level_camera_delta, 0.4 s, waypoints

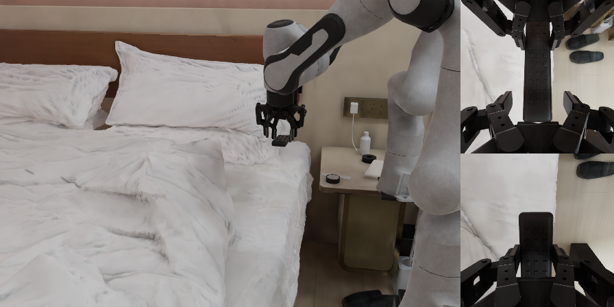R 162 468 1431, -4 98 -20, 98 0 -21, 39. L 144 432 1343, 6 96 27, 98 -1 -20, 66. Camera 734, 0 34 94, 100 0 0

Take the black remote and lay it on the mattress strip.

R500500500500500500461 L501517508500500500499
